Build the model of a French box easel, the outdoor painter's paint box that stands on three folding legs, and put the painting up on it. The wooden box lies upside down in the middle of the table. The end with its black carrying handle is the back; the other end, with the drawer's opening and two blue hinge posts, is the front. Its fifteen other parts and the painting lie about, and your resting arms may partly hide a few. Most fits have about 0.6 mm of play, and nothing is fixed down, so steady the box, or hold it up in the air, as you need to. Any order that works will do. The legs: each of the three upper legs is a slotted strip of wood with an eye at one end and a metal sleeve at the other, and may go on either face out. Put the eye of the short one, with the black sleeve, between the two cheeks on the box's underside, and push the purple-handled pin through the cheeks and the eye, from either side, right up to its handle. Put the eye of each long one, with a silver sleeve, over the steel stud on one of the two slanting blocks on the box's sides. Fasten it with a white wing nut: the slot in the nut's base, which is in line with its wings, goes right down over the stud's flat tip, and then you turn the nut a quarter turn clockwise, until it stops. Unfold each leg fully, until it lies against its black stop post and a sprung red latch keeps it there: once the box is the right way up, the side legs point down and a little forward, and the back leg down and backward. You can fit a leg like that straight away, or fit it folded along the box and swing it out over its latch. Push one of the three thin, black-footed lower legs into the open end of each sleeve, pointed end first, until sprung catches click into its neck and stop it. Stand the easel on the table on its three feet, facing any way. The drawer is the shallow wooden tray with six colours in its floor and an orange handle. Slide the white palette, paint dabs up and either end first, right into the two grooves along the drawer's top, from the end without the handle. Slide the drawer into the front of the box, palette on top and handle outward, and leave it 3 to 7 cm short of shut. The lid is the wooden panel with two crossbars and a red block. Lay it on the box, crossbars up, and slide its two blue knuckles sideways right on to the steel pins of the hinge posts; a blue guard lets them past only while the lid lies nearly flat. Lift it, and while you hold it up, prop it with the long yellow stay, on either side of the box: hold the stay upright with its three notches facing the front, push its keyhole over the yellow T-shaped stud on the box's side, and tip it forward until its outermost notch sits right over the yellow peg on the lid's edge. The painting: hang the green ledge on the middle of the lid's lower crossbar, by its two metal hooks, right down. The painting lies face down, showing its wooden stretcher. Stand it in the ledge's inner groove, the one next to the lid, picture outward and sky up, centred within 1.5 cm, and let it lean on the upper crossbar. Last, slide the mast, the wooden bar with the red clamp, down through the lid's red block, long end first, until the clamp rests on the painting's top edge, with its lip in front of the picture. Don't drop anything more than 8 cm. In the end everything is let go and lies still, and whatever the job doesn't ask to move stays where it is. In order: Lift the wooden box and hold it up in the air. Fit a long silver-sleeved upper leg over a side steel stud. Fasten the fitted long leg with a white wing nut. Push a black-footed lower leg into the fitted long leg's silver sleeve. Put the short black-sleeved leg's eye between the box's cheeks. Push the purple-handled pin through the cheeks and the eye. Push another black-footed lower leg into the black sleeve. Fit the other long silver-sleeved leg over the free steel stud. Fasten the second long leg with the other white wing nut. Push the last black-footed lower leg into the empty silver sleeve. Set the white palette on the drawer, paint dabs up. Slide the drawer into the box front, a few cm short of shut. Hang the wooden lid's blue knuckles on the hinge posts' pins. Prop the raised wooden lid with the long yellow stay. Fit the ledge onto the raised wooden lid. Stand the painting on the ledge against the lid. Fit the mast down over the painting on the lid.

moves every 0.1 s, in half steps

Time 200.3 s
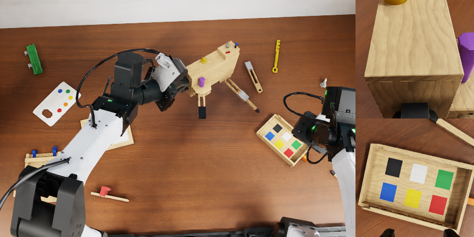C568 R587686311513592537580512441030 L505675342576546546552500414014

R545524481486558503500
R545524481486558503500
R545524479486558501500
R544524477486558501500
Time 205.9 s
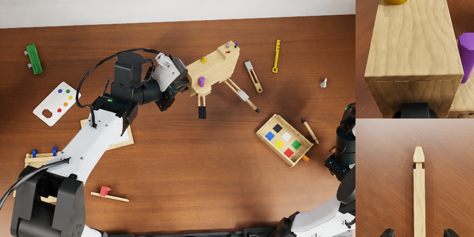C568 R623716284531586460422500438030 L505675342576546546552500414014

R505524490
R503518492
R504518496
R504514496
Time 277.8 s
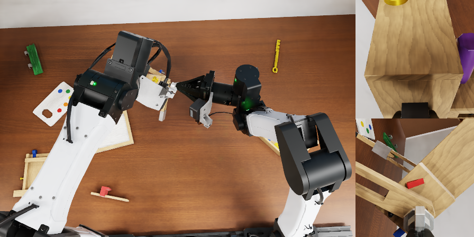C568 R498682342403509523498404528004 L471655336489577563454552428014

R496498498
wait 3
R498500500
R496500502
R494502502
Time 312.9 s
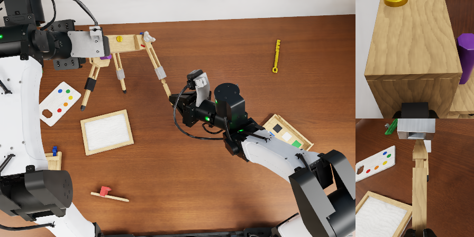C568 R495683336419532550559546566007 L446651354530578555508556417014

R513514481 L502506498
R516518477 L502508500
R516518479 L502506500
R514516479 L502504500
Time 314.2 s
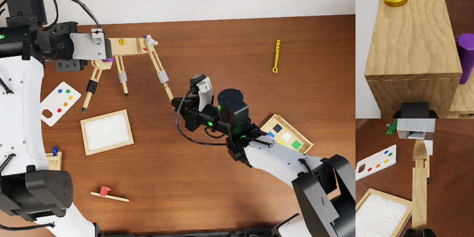C568 R496684333419531551559545567007 L447652353531579553506554416014

R502512498 L492500505
R502512498 L492500505
R502512498 L492500505
R502510498 L494500504
R502510498 L494500504
R502510498 L494500504
R502510498 L494500504
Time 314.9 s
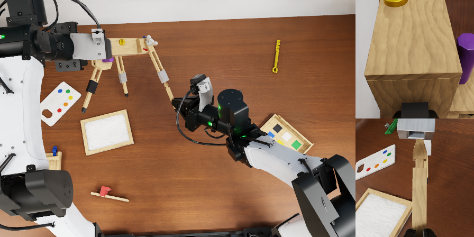C568 R497684333420531551560545566007 L447652353531579553506554416014

R500508498 L494498504
R500508498 L494496502
R500508498 L494496502
R500506498 L494496502
R500506498 L494496502
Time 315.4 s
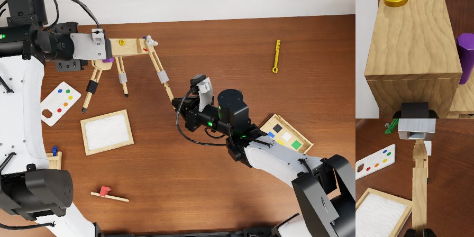C568 R497684333420531551560545566007 L447653353531579553506554416014

R500506498 L494496502
R500506498 L496494502
R500506498 L498494502
R500506498 L498494502
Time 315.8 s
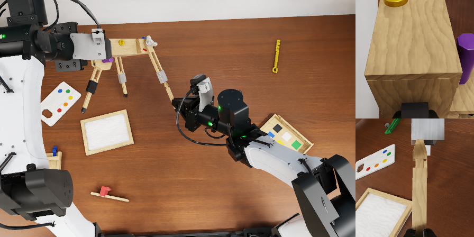C568 R497684333420531551560545566007 L447653353531579553506554416014

R500506498 L500494502
R500506498 L500494502
R500506498 L500494502
R500504498 L500494502
R500504500 L500494502
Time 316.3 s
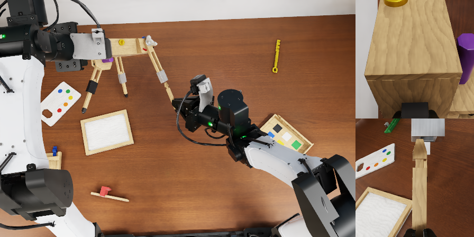C568 R497684333420531551560545566007 L447653353531579553507553416014

L500494502
L500494500
L500496500
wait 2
R500504506498498498494
R501506510498496496495
R499498512
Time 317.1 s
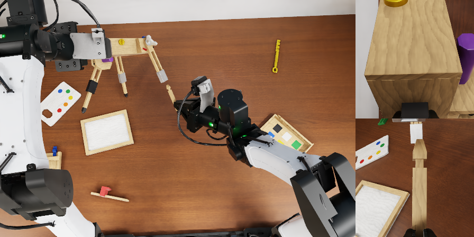C568 R498688333421536550562547563007 L447653353531579553507554416014

R491482511506494502495
R487470509508494503494
R487468509508494503494
R487470509508494503494
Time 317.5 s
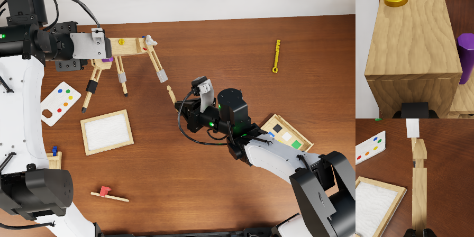C568 R498689334421537550562547563007 L447653353531579553507554416014

R487468509510494505494
R490476507508494503494
R494486502504496502494
R496492502
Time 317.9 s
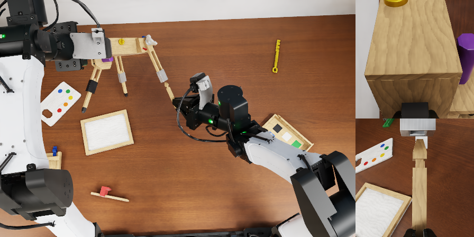C568 R497686335419534549559546566007 L447653353531579553507554416014

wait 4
R498502500
R496500500
R496500500
R494500498500502502494
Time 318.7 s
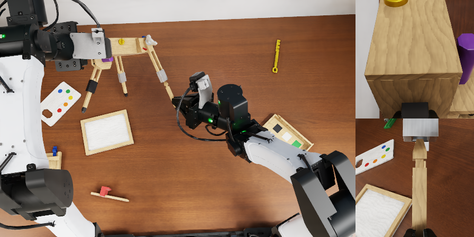C568 R497685335419533549559545567007 L447653353531579553507554416014

R494500498
R496502500
R498502502
R496502502500504502494
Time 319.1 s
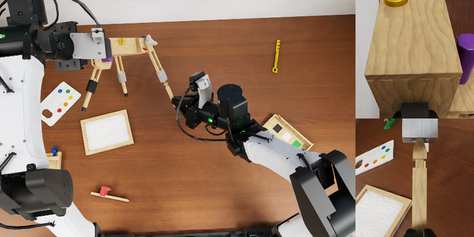C568 R497685335419533549559545567007 L447653353531579553507554416014

R496498504
R494496506
R494496506
R493494509
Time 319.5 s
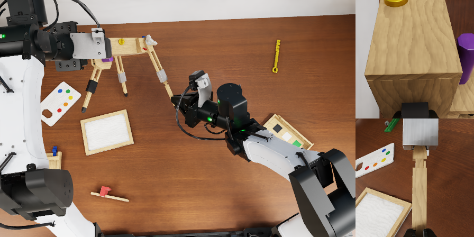C568 R496684336419532549559545568007 L447653353531579553507554416014

R494494506
R494496506
R494498504
R496500502
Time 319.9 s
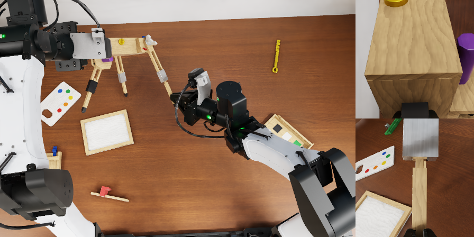C568 R496683337419532549558545568007 L447653353531579553507554416014

hold
hold
hold
hold
hold
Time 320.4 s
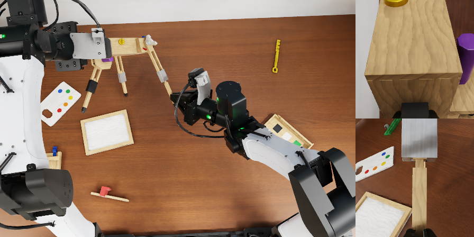C568 R496683337419532550559546567007 L447653353531579553507554416014

hold
hold
hold
hold
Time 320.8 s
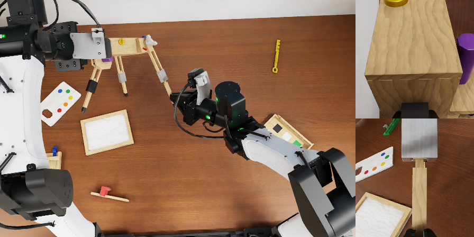C568 R495684337420532550559546566007 L447653353531579553507554416014

hold
R496498502
R494494506
R493490511
R493488513
R493488513
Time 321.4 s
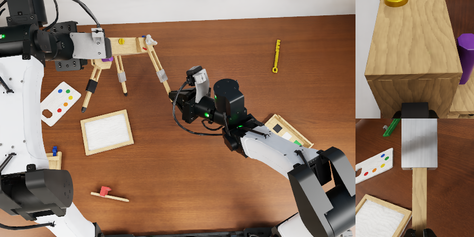C568 R494683338420532550559546566007 L447652353531579553507554416014

R493488513
R493488513
R493488513
R491488515
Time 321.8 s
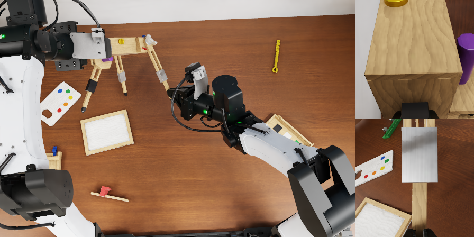C568 R494682340420533550560546566007 L447652353530579554507554416014

R491486515
R491484517
R491484515
R495486512
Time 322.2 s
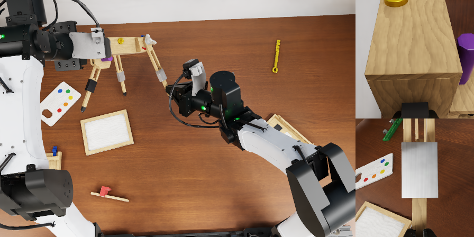C568 R492680342420533550559546566007 L447652353530579554507555416014

R497490508
R498492506
R498494504
R498494504
R498494504
R498494504
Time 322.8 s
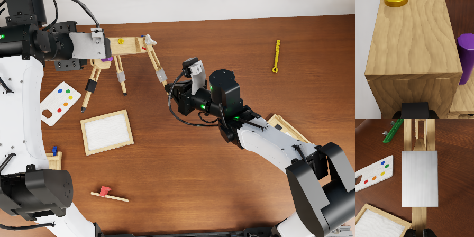C568 R492680342420532550559546566007 L447652353530579554507554416014

R500496502
R500496502
R500496502
R500496502
R500496502
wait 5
R500498500502500500519
R500498500502500500519
R500498500500500498513
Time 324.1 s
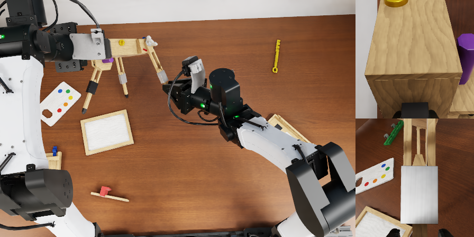C568 R492679343419532550559546566024 L447653353532579552507553416014

R502506498 L496496504
R502506498 L494496504
R502506498 L494496504
R517502491 L494496504
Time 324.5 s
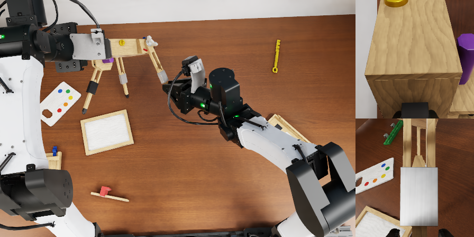C568 R492679343420532550559546566024 L447653353532579552507553416014

R527496486 L494496504
R533490481 L494496504
R531488482 L496496504
R531494480 L496496504
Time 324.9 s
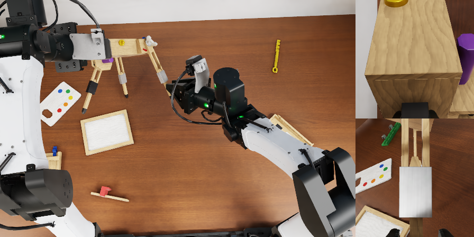C568 R495677342420532551561545566024 L447653353531579553507553416014

R526502476 L496496504
R526502474 L498496502
R524500474 L500496502
R522498474 L500496502
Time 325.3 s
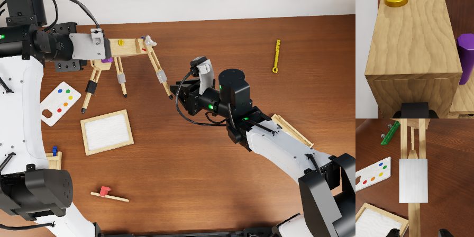C568 R497676341421533551561545565024 L447653353531579553507553416014

R522500474 L500496502
R520502476 L500496502
R516504479 L500496502
R513506481
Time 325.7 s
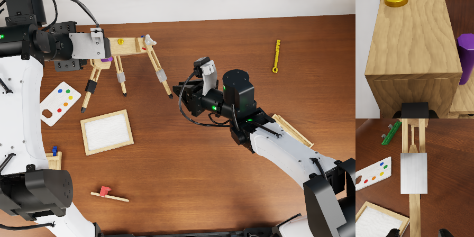C568 R499675340421532551561545566024 L447652353531579553507554416014

R511506481
R509506483
R509506483
R507504487
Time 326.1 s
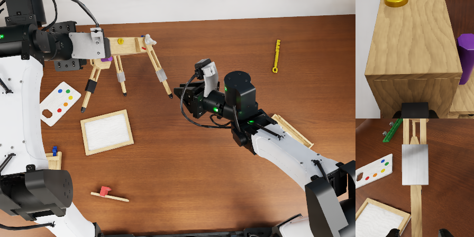C568 R500676339420533550560545566024 L447652353530579554507554416014

R503504492
R502502496
hold
hold
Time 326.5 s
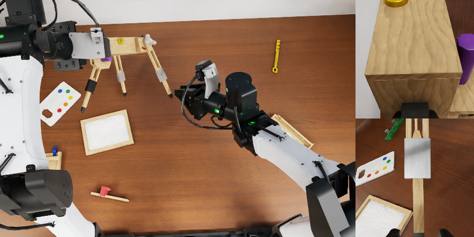C568 R500676338420533550559545566024 L447652353530579554507554416014

hold
R529506510503504492506 L516504521506506496490
R558510520505508486506 L531504540514512493490
R576510528508510479500 L546508555517518489490
R578512528510506477500 L560526552513524485490
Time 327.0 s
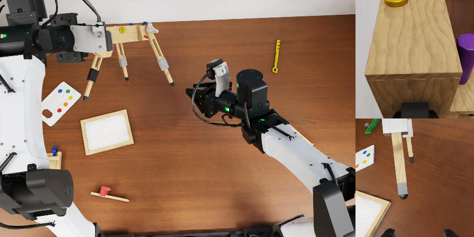C568 R510679341425540553566541562029 L449648360533571562505564424014

R576514526512504477500 L564542547509526481490
R574510528514502477500 L561550543509526481490
R548500520513500483500 L546554523499520484490
R547498516513498483500 L548560518497520486490
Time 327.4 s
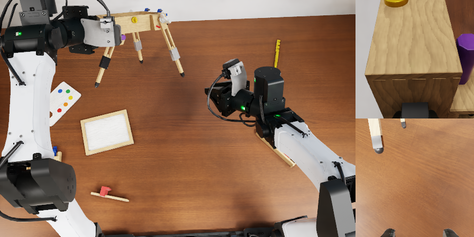C568 R522684343432547556573532560029 L455649367543562566501572431014

R556500518511500481500 L552560522501522486490
R572502523510502479500 L558560530507526483490
R550492522513500483500 L549562514497522486490
R550488520513498483500 L551564508497522486490
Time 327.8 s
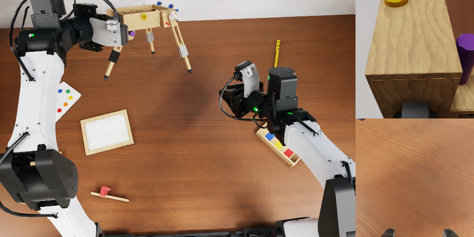C568 R533688344439554557577526558029 L461651372552554567499578438014

R558492518511498481500 L553560510501524486490
R576494520510500479500 L559560514505526486490
R550484520513498485500 L548560504497522488490
R549484516513496485500 L550566498497522488490
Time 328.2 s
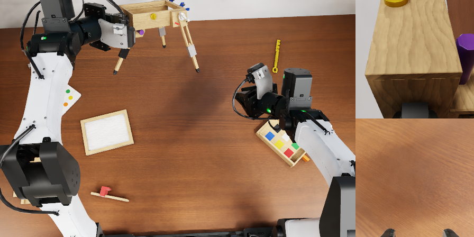C568 R544692343445560558580519557029 L467653376560546566496584445014

R557490512511496483500 L550564500501524488490
R575494510508496479500 L556564502505528488490
R551486514511494485500 L548562494497524488490
R551486510511494485500 L547566488495524488490
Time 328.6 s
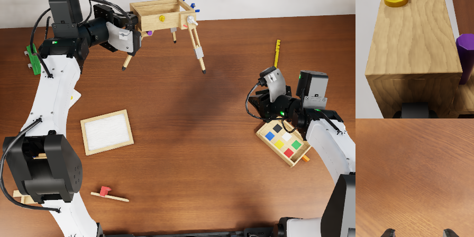C568 R555694342450565557582513556029 L472656377568538563495588453014

R558492502509494483500 L549564488499524488490
R574498496505494482500 L553566488505528490490
R553490506509494485500 L545566485497522490490
R550486504509492485500 L545570479495524492490
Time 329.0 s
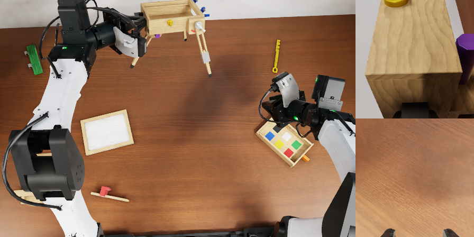C568 R565697338455570555582508556029 L478658377575529559494592462014

R556492494505492486500 L546568478499524492490
R573496488505492484500 L550570476503528490490
R552490500509492487500 L542568477495522492490
R550490496507490487500 L542574471493524492490
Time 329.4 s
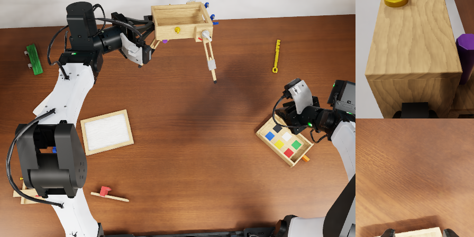C568 R575699334459574553582505557029 L483661376581522554493595471014

R553494484503490490500 L542570469499524492490
R568498475503490488500 L545572464503528492490
R550494492507490489500 L538572467494522494490
R547494488507488489500 L537576463494522496490
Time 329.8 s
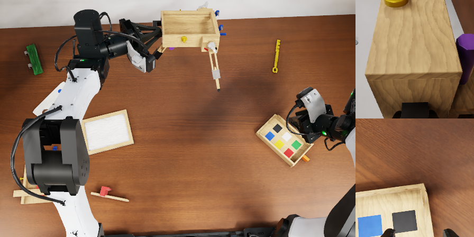C568 R584700327462577551582502558029 L488664373587516546493598479014

R550496476503488492500 L537572459500524496490
R563498463501490492500 L539574455504526494490
R547496482503490492500 L531574462496520496490
R543496479506488494500 L531578458492522497490
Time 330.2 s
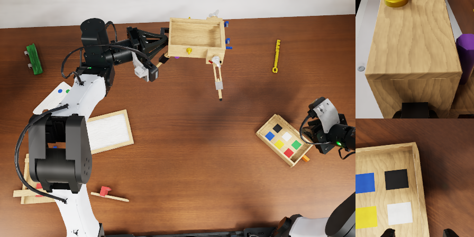C568 R592701320463579549581501559029 L493667369592510538494599489014

R544498467504486496500 L531576454498522496490
R554500452502488496500 L534578445502526496490
R540496477506488494500 L529576454494520498490
R536494473508486495500 L528582450492520499490
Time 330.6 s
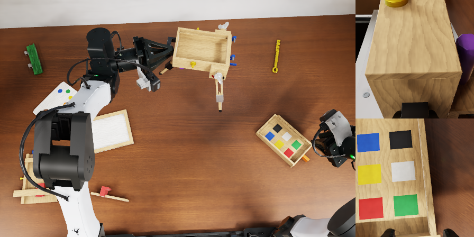C568 R599701310462580546579502561029 L497670363596505528495600498014

R535494457506486500500 L526582446498520498490
R540494447506488502500 L526588442498522498490
R534494467508486497500 L522586450492518499490
R526492476512486497500 L516572467486510501490
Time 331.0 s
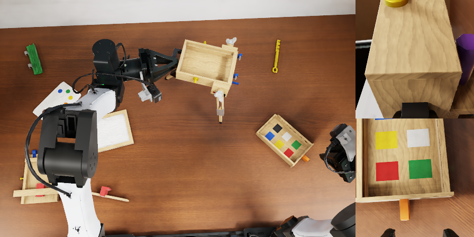C568 R603701300460580544577504564029 L500676356598502519497600507014

R520492478512488499500 L509556481484504501490
R520494476510490501500 L505548488486500501490
R517494483510492501500 L503548490484500501490
R517496489510492499500 L503548492484498501490
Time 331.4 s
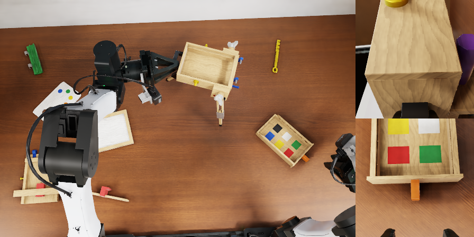C568 R604700295458578546575502566029 L500676355599501517497600507014

R515496493508494499500 L503548492484498501490
R514496493506494502500 L504542494484498501490
R512496493506496504500 L504528498490498501490
R514496495506496502500 L502510502
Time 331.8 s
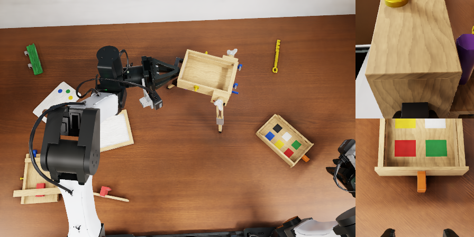C568 R605700292456577546574501567029 L501682354599503516497600501014

R516496497506498502500
R514498501
R512498505
R511498509
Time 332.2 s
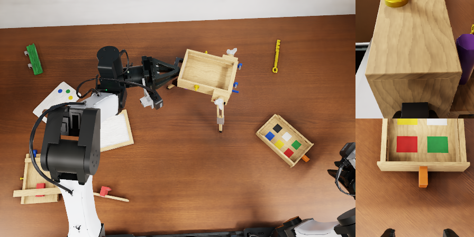C568 R605700290456577547573500568029 L501682354598503517497600500014

R511498509
R511498509
R511498509
R507498508
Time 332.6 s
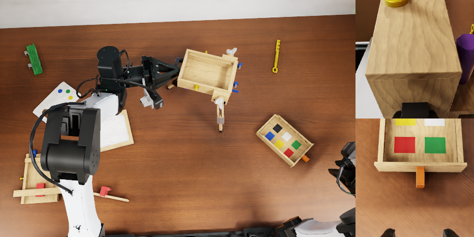C568 R606700291456576547573500568029 L501682355598503518497600500014

R504498506
R502498504
hold
hold
